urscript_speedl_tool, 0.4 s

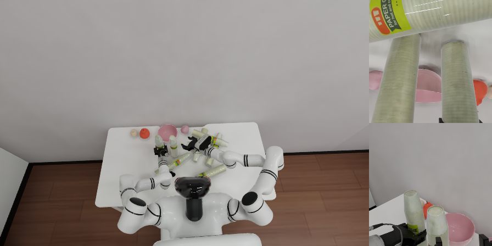R -6 1124 555, -67 49 56, 65 4 75, 59. L -187 1261 587, -20 47 86, -97 0 -23, 48. Camera 1406, -1 85 52, 100 2 0

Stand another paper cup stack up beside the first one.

speedl(in_tool([0.001, 0.001, 0.000, 0.00, 0.00, 0.00]), a=5) # right
rq_move(0) # right
speedl(in_tool([0.013, 0.001, 0.009, 0.00, 0.00, -0.01]), a=5) # left
rq_move(86) # left
